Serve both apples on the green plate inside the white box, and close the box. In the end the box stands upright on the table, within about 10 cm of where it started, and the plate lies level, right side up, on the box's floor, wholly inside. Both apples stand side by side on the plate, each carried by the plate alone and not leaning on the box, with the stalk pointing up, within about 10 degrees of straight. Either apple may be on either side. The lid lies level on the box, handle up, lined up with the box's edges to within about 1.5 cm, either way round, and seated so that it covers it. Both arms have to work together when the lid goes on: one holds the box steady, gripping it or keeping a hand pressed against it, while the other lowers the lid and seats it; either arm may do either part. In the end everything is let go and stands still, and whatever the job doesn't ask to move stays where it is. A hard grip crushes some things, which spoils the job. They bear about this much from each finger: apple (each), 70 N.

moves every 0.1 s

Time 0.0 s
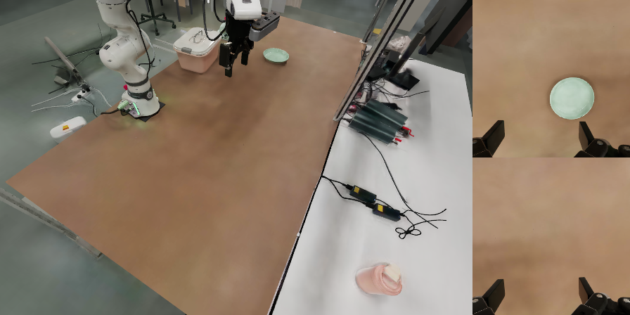C553 R512604410501600497445498416088e414555478 L637617656491600501447496415088e539554713

R498502507500498500460
R496504515500496500460
R491508531500493500460
R486511545500489500470
R478514563500484500480
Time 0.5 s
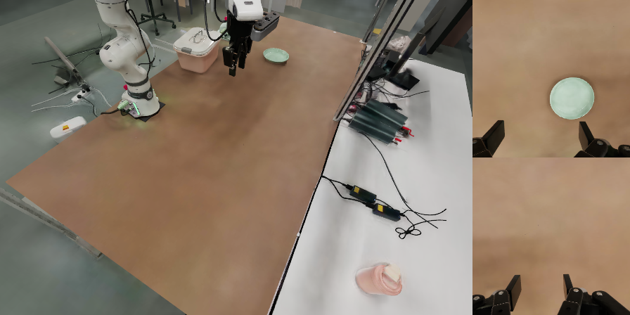C553 R513606417501600498450499413050e411554480 L637617656491600501447496415088e539554713

R470517575499481500491
R465520583498479499500
R461522587498478499500
R459524588498477499500
R459525586498477498500
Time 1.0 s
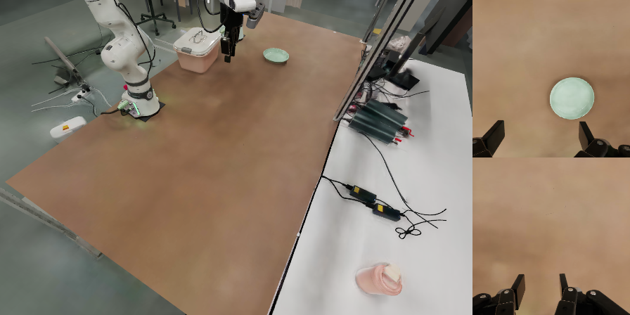C553 R506613448500600499473499404045e394551489 L637617656491600501447496415088e539554713

R460526584498477498500
R461526583498477498500
R462526583499477498500
R464526584500477498500
R466525584501478498500
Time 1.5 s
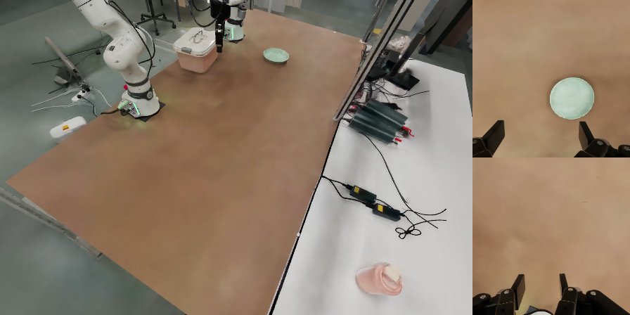C553 R496621481499600498500498400045e378553494 L637617656491600501447496415088e539554713

R467525584501478498500
R468525583501478498500
R468524582501478498500
R469524582501478498500
R470523581501478498500
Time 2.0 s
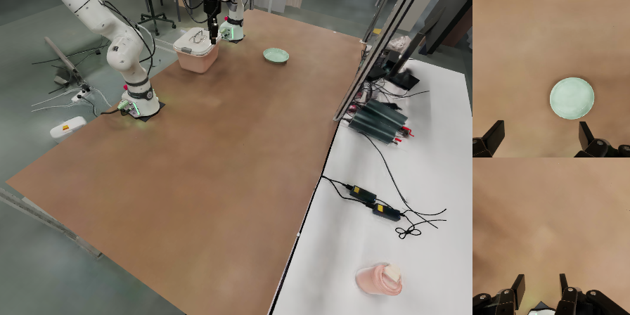C553 R486630514500600498527498404045e369555495 L637617656491600501447496415088e539554713

R471523581501478498500
R472523581502478498500
R472523581502478499500
R473523581502478500500
R475524582501478500500
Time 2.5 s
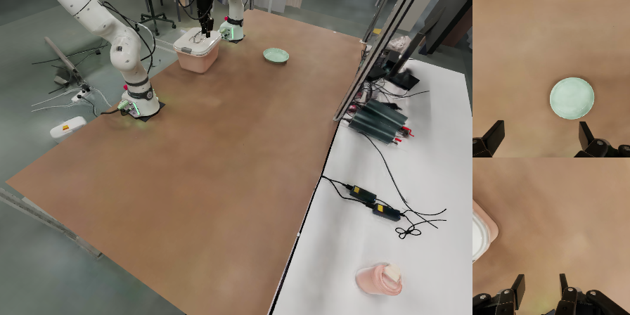C553 R476638545502600498552497415045e368555494 L637617656491600501447496415088e539554713

R477525584501478501500
R478524585502478501500
R479523588502478502500
R480521589502479503500
R480521591502479503500
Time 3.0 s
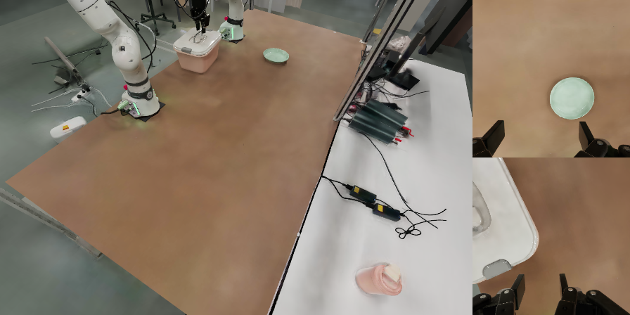C553 R466647576503600499574497432045e378553498 L637617656491600501447496415088e539554713

R481521591501479503500
R482521590500479502500
R484520584500481502500
R486519580500483502500
R490516568500487503500
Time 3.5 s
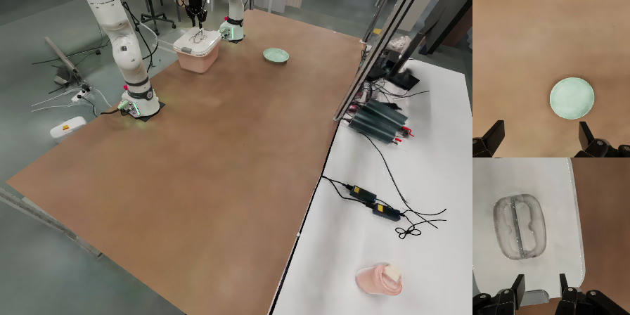C553 R458654605502600500589498454045e397553507 L637617656491600501447496415088e539554713

R492514559500489502500
R496510546501492502500
R498507536501495501500
R500503523
R501500514
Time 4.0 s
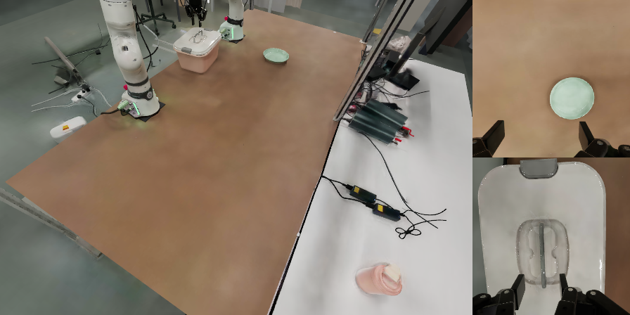C553 R455659619499600501593501463045e410556513 L637617656491600501447496415088e539554713

R502498508
R502497505
R502497503
R501498502
hold
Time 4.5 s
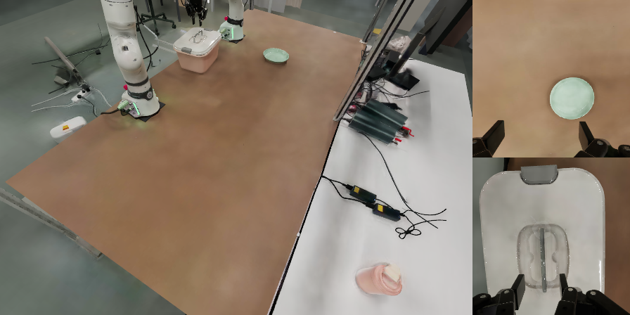C553 R456658621500600501593500463045e411557514 L637617656491600501447496415088e539554713

hold
hold
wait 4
R499506500
R499514502499499500500
R498524503
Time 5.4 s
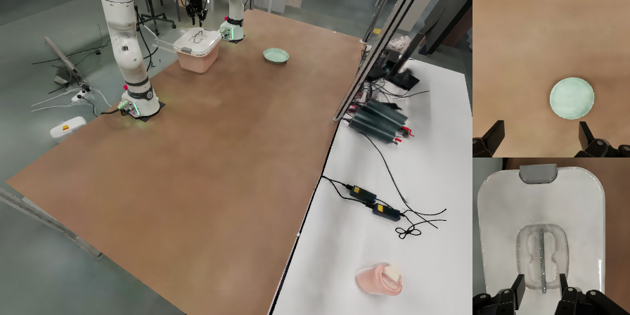C553 R456659621501600500593499463045e412557515 L637617656491600501447496415088e539554713

R497532505500498501500
R498535506
R499536505
R500532503
R500527501
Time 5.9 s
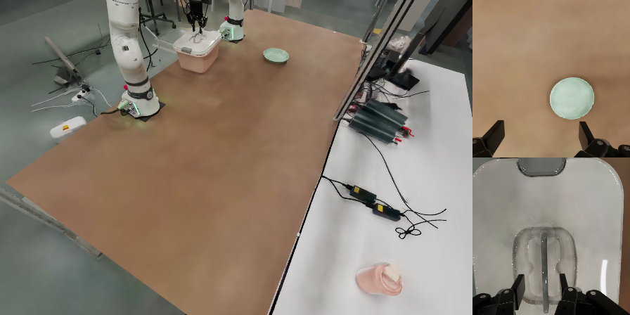C553 R455670622498600499594501465045e418560518 L637617656491600501447496415088e539554713

R501521501
R501516500
R502511500
R501507499
R502504499
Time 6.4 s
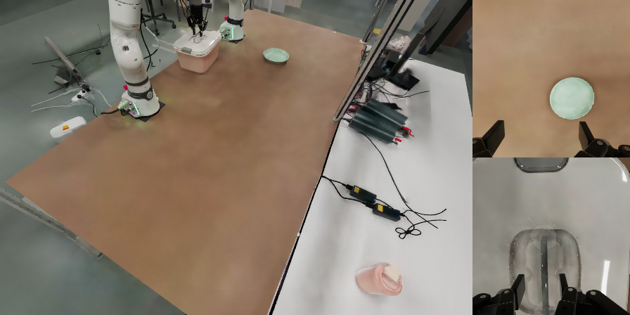C553 R455675622498600499594501465045e420561519 L637617656491600501447496415088e539554713

R501503499
R502503499501500498460
R502503498501500498460
R501503498501500498460
R500501497501500499468
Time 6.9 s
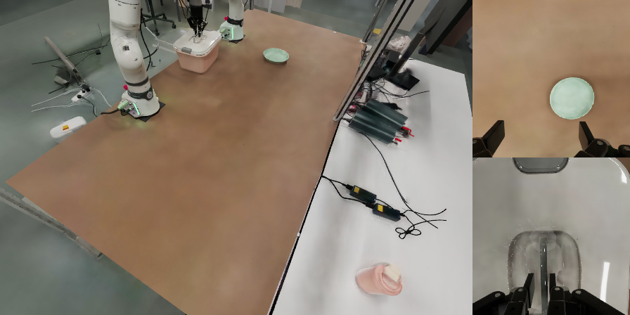C553 R455676623499600500594501465017e420561519 L637617656491600501447496415088e539554713

R500499497500500499478
R500498497500500499488
R498497498500500499492
R498497498500500499492
R498497498500500500492
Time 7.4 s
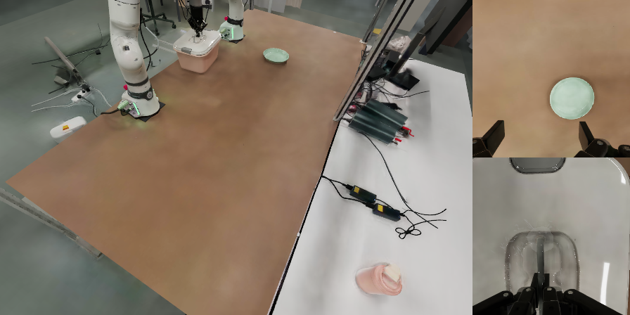C553 R456676623500600501593500464008e419561519 L637617656491600501447496415088e539554713

R498498498
R499498498
R499498499
R499498499
R500498499
R500498499
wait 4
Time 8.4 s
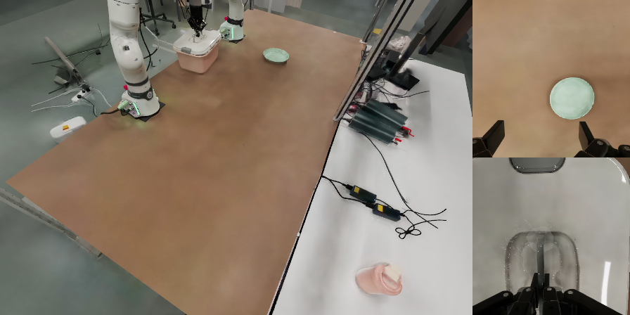C553 R456675622500600500593500464008e418560518 L637617656491600501447496415088e539554713

hold
hold
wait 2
R500498501 L492502499
R500495502 L484504498
R501491503 L468508495500499499500
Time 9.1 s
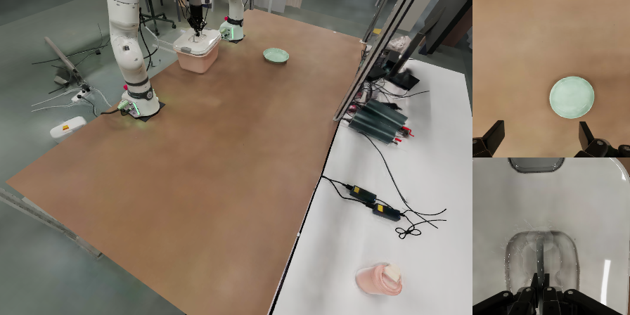C553 R455675622499600500593501464008e418560518 L636619656490600501447496415088e538553713

R501487503 L453509492
R503475502 L439511490499497498500
R504464500 L431512491499497497500
R517464482 L427513492498497497500
R530469465 L426515493498496497500
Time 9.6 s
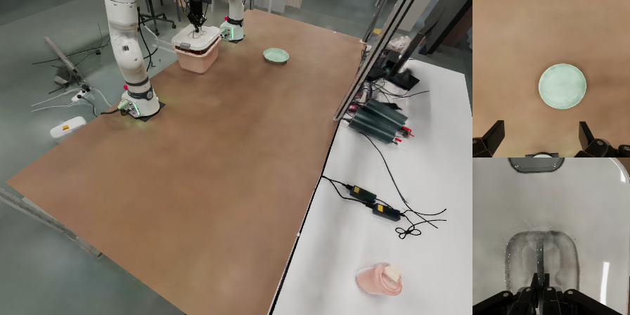C553 R456667619497600499593502464008e414558516 L617623652491600503448498414088e526551719

R545480445 L426516493498496497500
R553491430501500497492 L427517493498496497500
R557498422500500496492 L428517493498496497500
R557500420500500496492 L429517493497496497500
R555500422501500496492 L430517493497496497500
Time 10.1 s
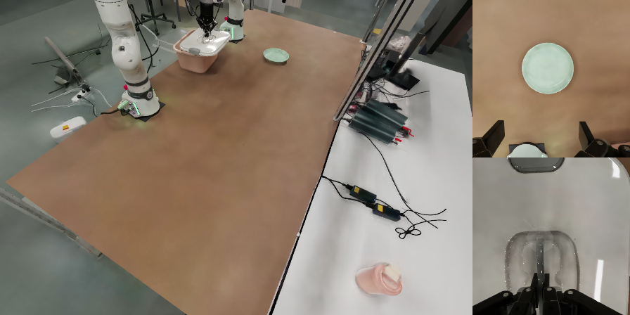C553 R472663596497600498593503464008e407554508 L594628649492600503450499413088e511551727

R555499425502499496492 L431516493497496497500
R555499427502499496492 L431516493497496497500
R556499428502499495492 L432516492497496497500
R556500428502499495492 L432517492497496497500
R557502429502499495492 L433517492498496497500
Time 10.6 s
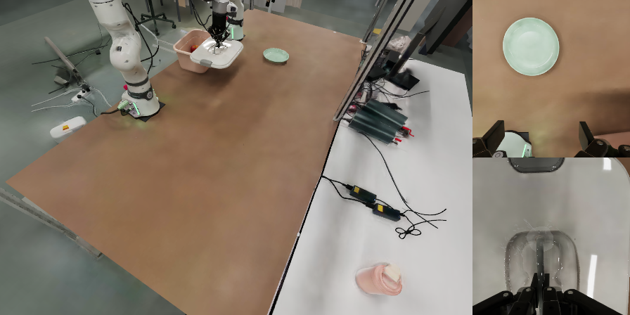C553 R491663567497600498593502463008e402553503 L569634646493600503452499412088e498555736

R552519436501499496492 L434517492498496497500
R549537442501499496492 L434517491497496497500
R535563463500498496492 L435516491497496497500
R525584480500498497492 L435516491497496497500
R515593496499497497492 L436516491497496497500
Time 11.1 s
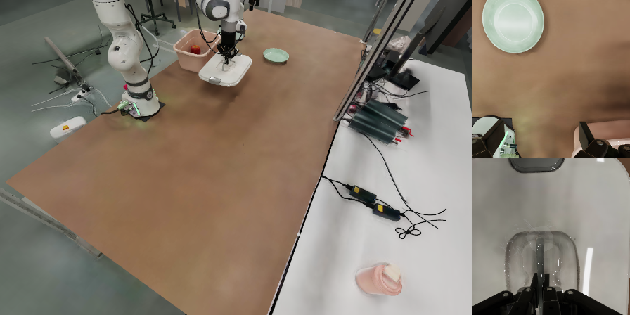C553 R505678545498600500593501463008e411554500 L542641643494600503455500411088e489561746

R511594503500497498492 L436517490497496497500
R510583506 L436517490497496497500
R511572506 L436517490498496497500
R512556507500500497492 L437517490498496498500
R511544508500501496492 L437516489498496498500
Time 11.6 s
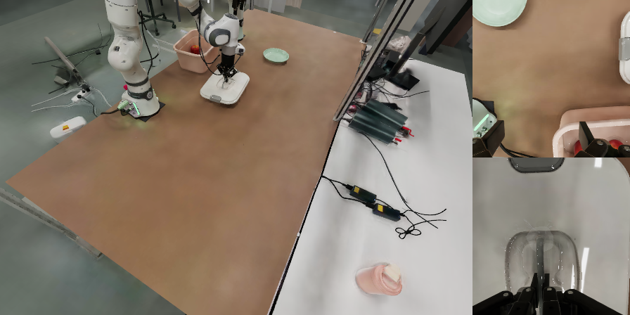C553 R504705544497600500593503465008e429560501 L517647640496600502457501410088e484565752

R511531509500501496492 L437516489497496498500
R511523509500500496492 L436516488497496498500
R511518509500500496492 L436517489498496498500
R511517509500500496492 L436516488498496499500
R511514508500500496492 L435515487498496499500
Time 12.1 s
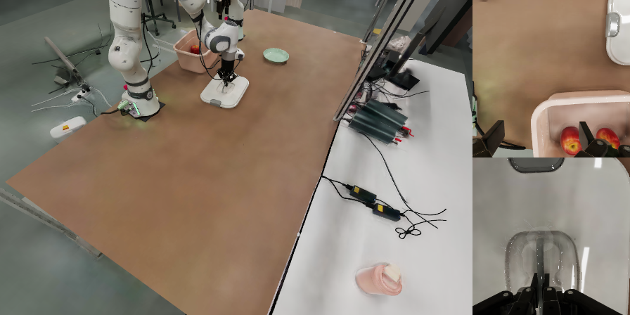C553 R505711544498600500593502464008e434563501 L494654638499600501460501408088e483567754

R510511508500500496492 L433513485498496500500
R510509508500500497537 L431513484499497500500
R510507509500500497537 L429513483500497501500
R510507509500500497535 L428514483500497501500
R508508508500500497526 L427514483500497502500
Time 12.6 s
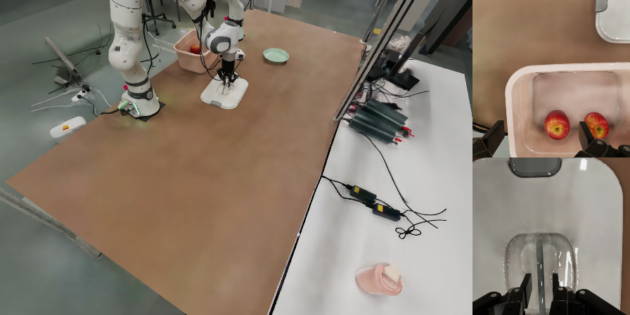C553 R506712544499600499593501464033e435564502 L471659636502600499462500407088e481567752

R506508507500500498516 L434512483500497502500
R503508505500500499507 L441510484501497503500
R502505502 L454507485501497503500
R502502500 L463504486501497503500
L475501489500497503500
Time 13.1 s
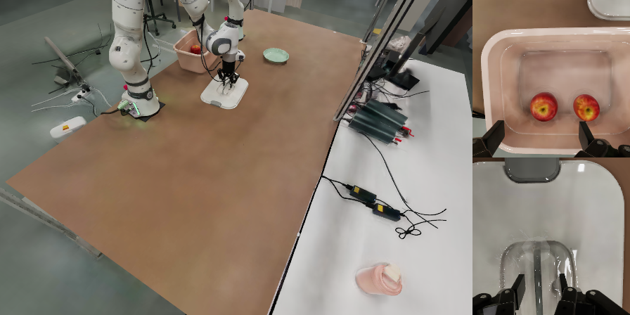C553 R507714546500600500593500464045e437565502 L455664633503600500464501407088e480565746

R500498499 L483499491500498503500
R499498499 L488499493500498503500
R499498499 L490499493
R499498499 L491499494
R499498499 L491499494
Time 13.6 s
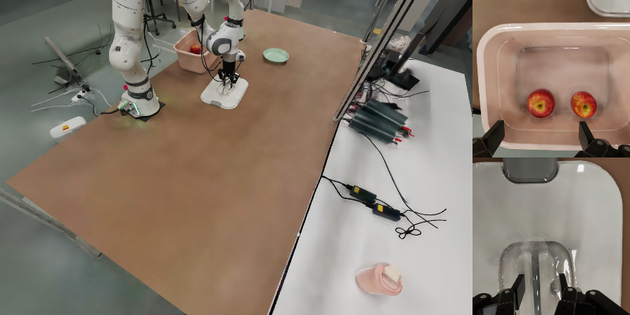C553 R507714546500600500593500464045e437565502 L453664632502600500465501406088e480564744

R499498499 L492499495
R499498499 L494499497
R498498499 L497500498
R498498499
R498498499
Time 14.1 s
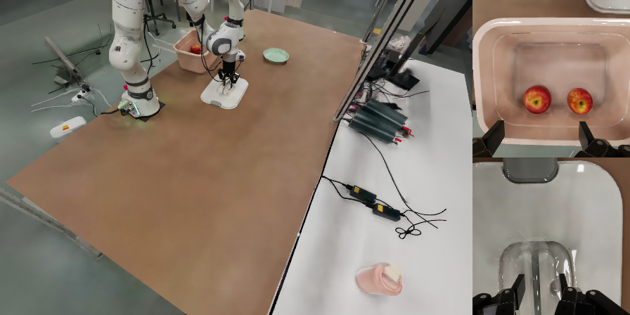C553 R507714546500600500593500464045e437565502 L451663631500600500466500406088e481563742

R498498499
R498498499
R498499499
R498499499
R497500499
R498500499
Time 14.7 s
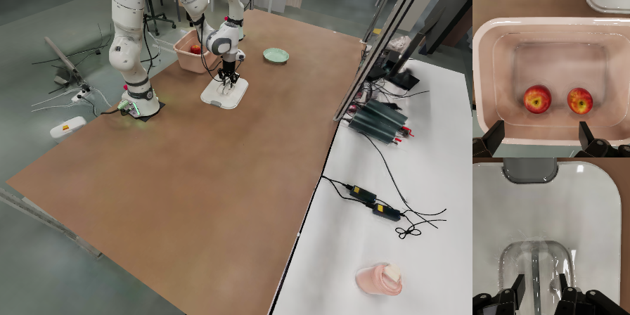C553 R507714546500600499593499464045e437565502 L451663631500600500466500406088e481563742

hold
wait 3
R500492500 L500508502501501500500
R500485500 L499516504502502501500
R499468500 L498531507503503502500
R499454500 L498542509505504503500
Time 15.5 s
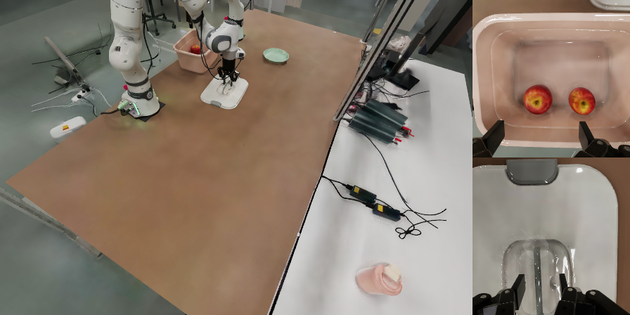C553 R507711546501600499593499464045e435564502 L450666632500600501465501406088e480564742

R496441502498514501540 L497550511507505504500
R494433503496528502540 L496553512508506505500
R492429506494541502540 L495553512508507506500
R492427510493547503530 L493552512508507507500
R492433513494547503521 L493549513508507507500
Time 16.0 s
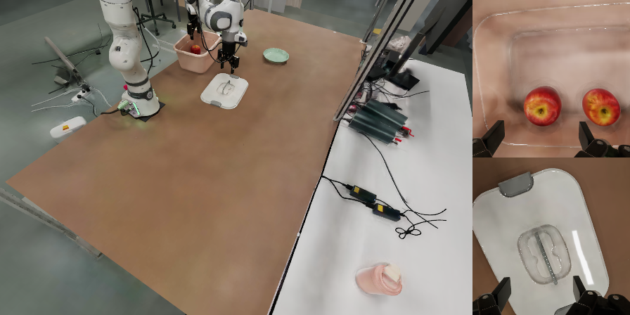C553 R505686546497600491573496432081e419556501 L449687636499600508460507408088e479562730

R494439514495544503512 L492546513508506507500
R496451513496538503500 L493536511507505507500
R497461512497533503500 L495528508505505506500
R499473511499525503500 L496516505503504504500
R499481511500519503500 L497507503501503503500
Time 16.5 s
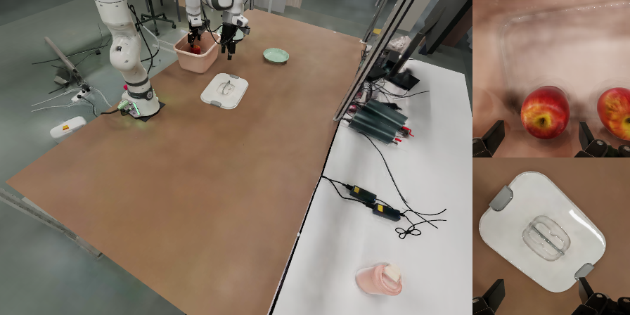C553 R503668547492599487540491409088e412554501 L448699639495599515457511410088e478562721

R500490510501512502500 L497502502501503503500
R501496509501508502500 L497499501500502503500
R501499508501505502500 L498499501501502502500
R501500508502503502500 L498499501501502502500
R501500508502502502500 L498499501
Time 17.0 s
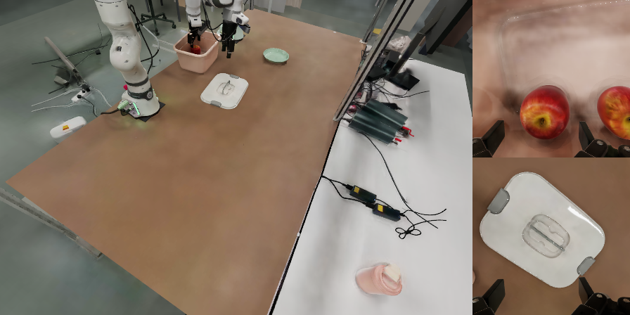C553 R502666548491599487533491406088e412554501 L448700639494599515456511411088e478562720

R502500508502502502500 L498499501
R502500507 L498499501
R503501506
R503502504
R503503502
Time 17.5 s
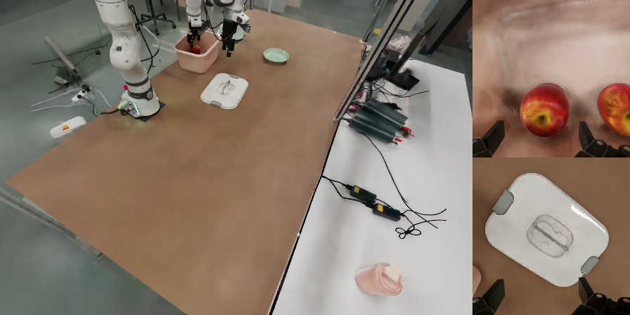C553 R503666550489599489532492405088e413554502 L447699639493598516455511411088e479562719

R502503501
R501502500
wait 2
R499498499
R499498499
R499499499
R499499499
R499499499
R499499499
R499499499
R499499499 L500507501
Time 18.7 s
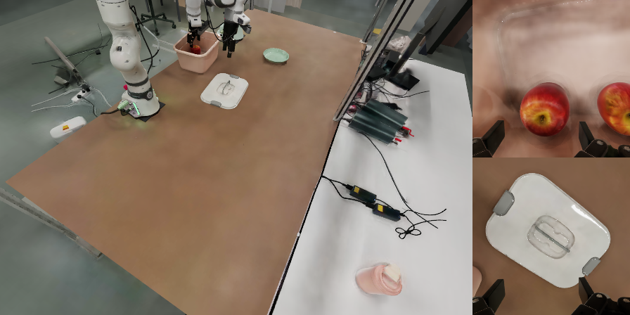C553 R503667550488599489532493405088e414555502 L447699639493598516455511411088e478562719

R499499499 L500514502
R499499499 L500521502
R499499499 L501526501
L501528499
L501529497497501499500
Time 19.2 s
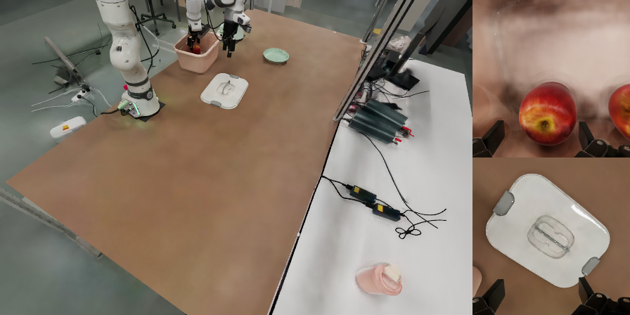C553 R503666550489599489532493405088e414555502 L446706642492598519456513411088e474565718

L501528496496501499500
R499501499 L501527496496501499500
R499501499 L502522495496501498500
L502518495497501498500
L502512494497501499500
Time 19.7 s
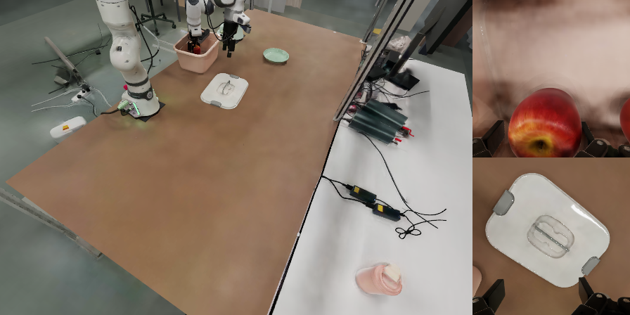C553 R503666550489599489532493405088e414555502 L446714643492598518456513411088e469569717

L502507494497501499500
L502504493497501499500
L502502494497501500500
L501501494497501500460
L502501495497501500460
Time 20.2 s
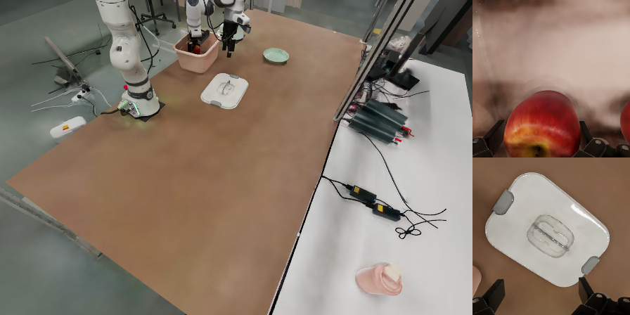C553 R503666550489599489532493405088e414555502 L446715642493598517455512411081e467570717

L502502496498501500460
L502502499499500499460
L502502498499500499460
L502502498499500499460
L502502498
L502502498
L502502498
L502502498
L502502498
L502502498
L502502498
L502502498
L502502498
L502502498
L502502498
L502502498
L502502498
L502502498
L502502498
L502502498
L502502498
L503494496
L505487493
L507470487
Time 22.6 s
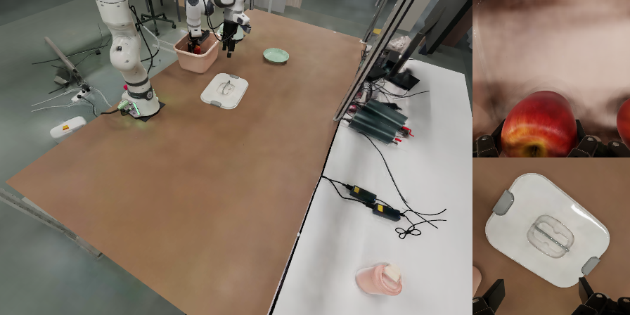C553 R503666550489599489532493405088e414555502 L446715641493598516455511412075e468569717

L510454481
L511433478
L509418481
L505407489504498503490
L503403497505497503490
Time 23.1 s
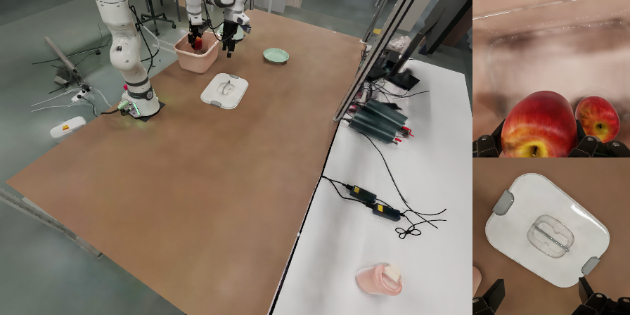C553 R503666550489599489532493405088e414555502 L451691628495599511454507412075e475564721

L512406508506497503490
L522411516507496502490
L548436520506496500490
L570458520505496499490
L588479521504496497490
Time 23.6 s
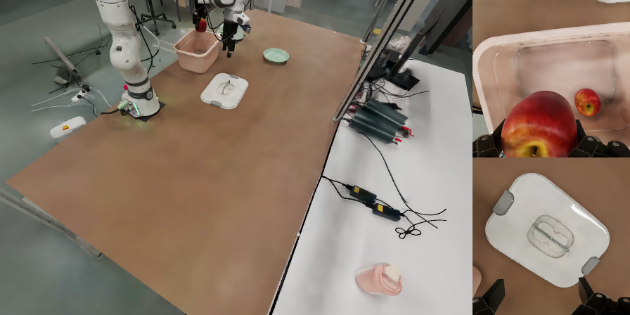C553 R503666550489599489532493405088e414555502 L463664628490599512457507410075e486558731

L598493523504497497490
L601500526504498497490
L600502527505498498490
L598502527505498499490
L597502526505498499490
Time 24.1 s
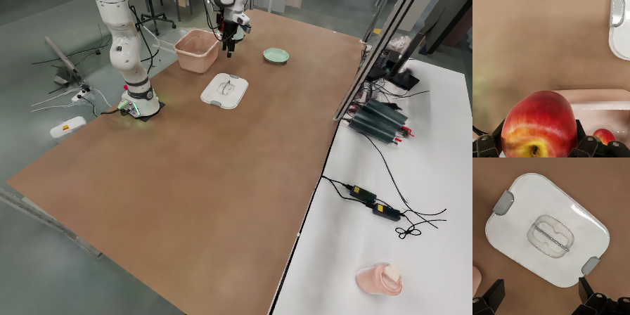C553 R503666550489599489532493405088e414555502 L498663630491599511460507408075e487559735

L593513526505498499490
L589524527505498500490
R495501505500501500500 L576546526505498500490
R489501511499503500500 L563565526505498501490
R477502524499506500500 L550580525506499502490
